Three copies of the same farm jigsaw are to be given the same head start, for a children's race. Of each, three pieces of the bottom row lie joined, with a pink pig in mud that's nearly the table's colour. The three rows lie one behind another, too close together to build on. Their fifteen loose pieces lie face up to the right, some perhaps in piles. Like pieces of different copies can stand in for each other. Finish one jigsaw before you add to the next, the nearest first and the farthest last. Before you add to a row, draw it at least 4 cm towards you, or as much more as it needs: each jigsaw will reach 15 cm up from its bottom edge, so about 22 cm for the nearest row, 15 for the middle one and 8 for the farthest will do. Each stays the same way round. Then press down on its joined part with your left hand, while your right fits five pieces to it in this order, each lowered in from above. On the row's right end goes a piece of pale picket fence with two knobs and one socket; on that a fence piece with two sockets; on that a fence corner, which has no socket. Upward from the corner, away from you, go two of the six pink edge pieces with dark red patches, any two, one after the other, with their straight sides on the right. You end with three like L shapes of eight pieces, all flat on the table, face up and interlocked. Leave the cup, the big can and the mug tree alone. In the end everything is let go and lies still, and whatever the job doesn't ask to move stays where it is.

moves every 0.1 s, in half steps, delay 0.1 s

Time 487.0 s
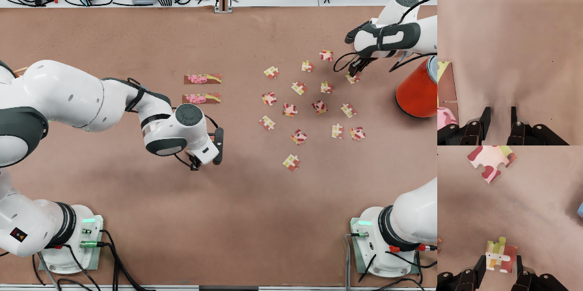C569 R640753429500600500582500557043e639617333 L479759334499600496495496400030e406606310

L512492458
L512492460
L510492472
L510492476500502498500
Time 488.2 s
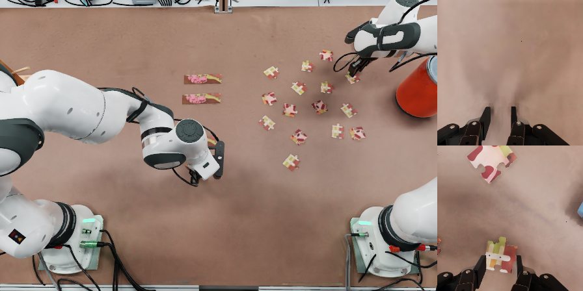C569 R640753429500600500582500557043e639617333 L480759323498600496494496400030e407605306

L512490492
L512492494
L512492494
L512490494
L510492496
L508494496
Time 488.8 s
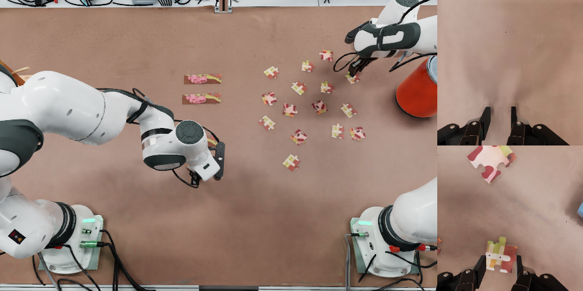C569 R640753429500600500582500557043e639617333 L481758322499600496494496400030e407605306

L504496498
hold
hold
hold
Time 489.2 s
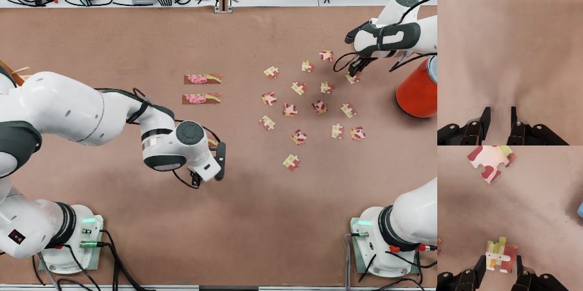C569 R640753429500600500582500557043e639617333 L481758322500600497494497400030e406604305

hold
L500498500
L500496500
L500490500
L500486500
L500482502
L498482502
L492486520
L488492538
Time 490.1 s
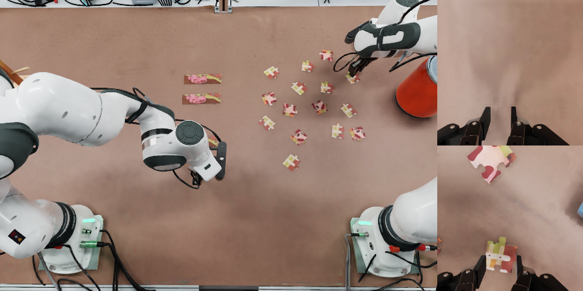C569 R640753429500600500582500557043e639617333 L482756322501600498494498400030e405604304

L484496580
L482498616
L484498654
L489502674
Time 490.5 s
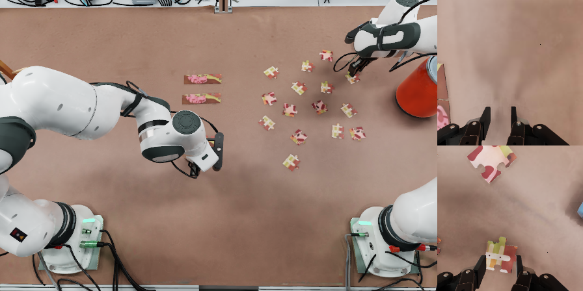C569 R640753429500600500582500557043e639617333 L479754332500600499495499400030e403604306

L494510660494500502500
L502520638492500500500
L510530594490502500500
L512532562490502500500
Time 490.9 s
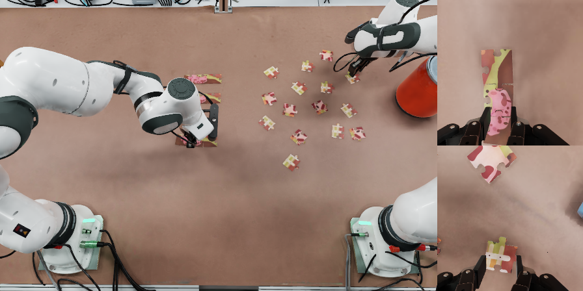C569 R640753429500600500582500557043e639617333 L476752356500600500497500400030e401605312

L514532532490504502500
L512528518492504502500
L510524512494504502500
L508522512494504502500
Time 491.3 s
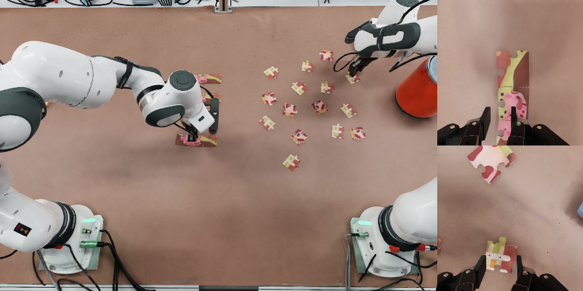C569 R640753429500600500582500557043e639617333 L477754360501600499497499400030e401608316

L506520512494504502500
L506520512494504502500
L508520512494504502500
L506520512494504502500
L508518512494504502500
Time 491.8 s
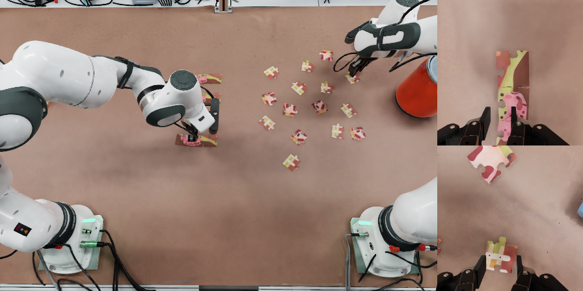C569 R640753429500600500582500557043e639617333 L477754360500600498496498400030e402609317

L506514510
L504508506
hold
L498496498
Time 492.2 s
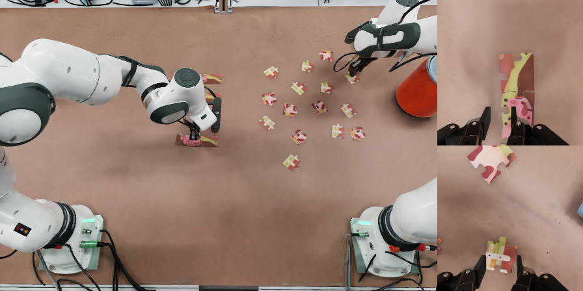C569 R640753429500600500582500557043e639617333 L478757362499600496495496400030e403611320

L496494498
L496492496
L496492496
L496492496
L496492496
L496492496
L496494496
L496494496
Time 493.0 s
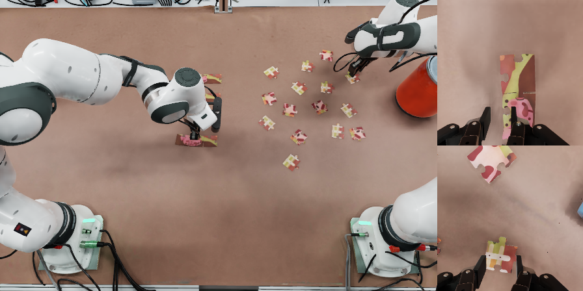C569 R640753429500600500582500557043e639617333 L478757362500600496495496400030e403611320

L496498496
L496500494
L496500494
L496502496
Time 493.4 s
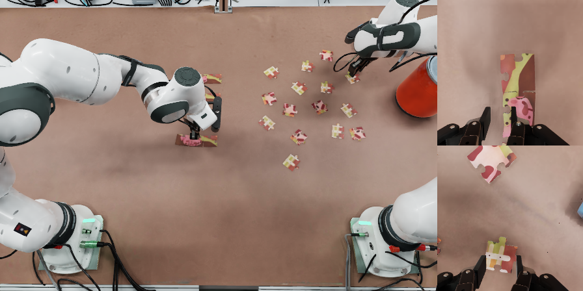C569 R640753429500600500582500557043e639617333 L478756362499600496495496400030e403611319

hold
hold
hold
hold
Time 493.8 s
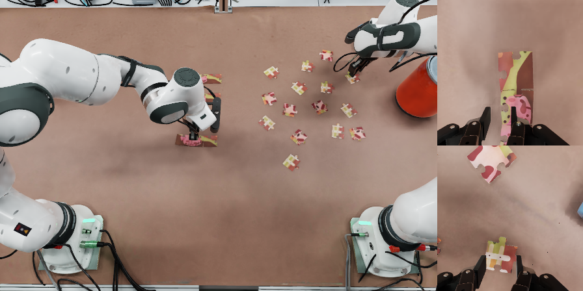C569 R640753429500600500582500557043e639617333 L477756361499600496495495400030e403611319

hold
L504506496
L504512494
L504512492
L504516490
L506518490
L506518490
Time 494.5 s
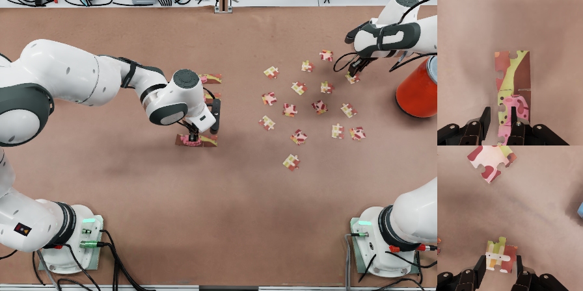C569 R640753429500600500582500557043e639617333 L477757360499600495495495400030e403611319

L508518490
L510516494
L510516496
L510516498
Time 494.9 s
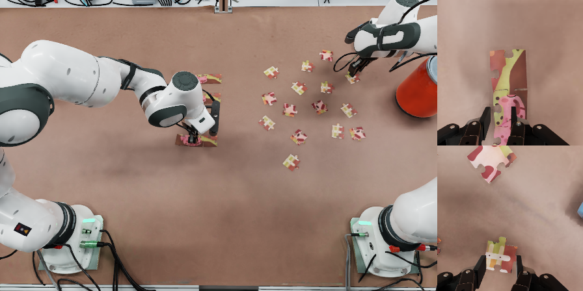C569 R640753429500600500582500557043e639617333 L477758359500600495494495400030e403611319

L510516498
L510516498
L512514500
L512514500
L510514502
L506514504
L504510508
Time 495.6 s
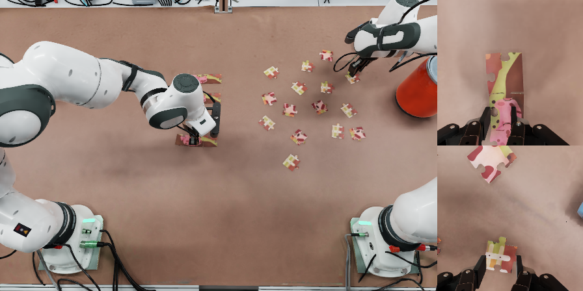C569 R640753429500600500582500557043e639617333 L478759357500600495495495400030e403611319

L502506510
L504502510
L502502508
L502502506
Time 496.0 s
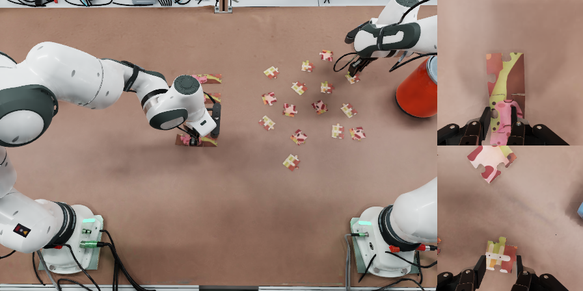C569 R640753429500600500582500557043e639617333 L478760358500600496495496400030e404612319

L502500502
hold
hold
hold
